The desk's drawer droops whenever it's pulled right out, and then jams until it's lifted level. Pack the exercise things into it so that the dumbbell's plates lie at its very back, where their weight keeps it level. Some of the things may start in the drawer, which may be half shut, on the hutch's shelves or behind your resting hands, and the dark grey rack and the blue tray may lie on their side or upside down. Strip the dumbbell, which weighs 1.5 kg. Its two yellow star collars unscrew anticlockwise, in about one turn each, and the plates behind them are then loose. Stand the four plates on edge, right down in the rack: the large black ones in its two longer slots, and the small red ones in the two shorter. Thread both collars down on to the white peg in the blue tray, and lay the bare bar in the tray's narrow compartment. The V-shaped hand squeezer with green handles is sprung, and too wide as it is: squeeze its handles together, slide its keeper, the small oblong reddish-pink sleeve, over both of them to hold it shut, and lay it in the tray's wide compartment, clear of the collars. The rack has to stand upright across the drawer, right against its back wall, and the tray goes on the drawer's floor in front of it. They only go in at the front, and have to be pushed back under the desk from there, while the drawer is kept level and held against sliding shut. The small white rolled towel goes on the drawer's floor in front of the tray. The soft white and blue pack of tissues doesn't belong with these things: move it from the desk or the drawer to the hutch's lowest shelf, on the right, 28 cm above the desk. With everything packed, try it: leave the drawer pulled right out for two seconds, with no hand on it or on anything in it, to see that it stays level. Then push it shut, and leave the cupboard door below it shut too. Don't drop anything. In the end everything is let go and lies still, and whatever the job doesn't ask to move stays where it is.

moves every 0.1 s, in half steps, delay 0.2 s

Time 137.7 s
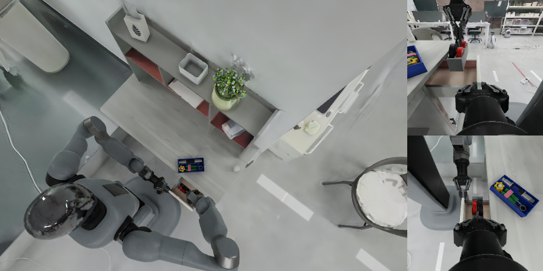C576 R476897262465590527563501578004e522756194 L449921261568549445438498422014e348820346

R492514507 L494498496
R488534508 L494498496
R489552506 L494498496
R492560503 L494498496
R494564502e505552528 L494498496
R497564503e501556523 L494498496
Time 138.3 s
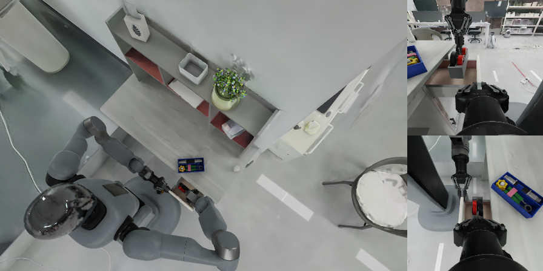C576 R475906263465590528563500578004e523762200 L449921261568549445438498422014e348820346

R499562503 L494498496
R499558503 L494498496
R499542503 L494498496
R498526501 L494498496
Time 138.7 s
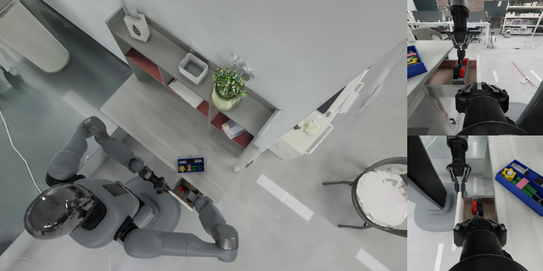C576 R475919263465590528563500578004e524771205 L449921261568549445438498422014e348820346

R497510505 L494498496
R497502505 L494498496
R497498505 L494498496
R497496505 L494498496
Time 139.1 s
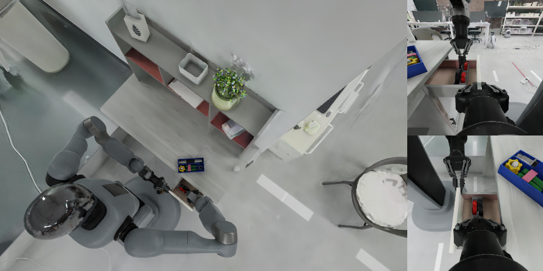C576 R475923263465590527563501578004e523774208 L449921261568549445438498422014e348820346

R496496506 L494498496
R497498503 L494498496
R497498503 L494498496
R497498503 L494498496
R497502503 L491498492
R497504503 L490498489
R498504501503500501517 L490498489
R500502500500500500517 L490498489
R504504494497500499514 L490498489
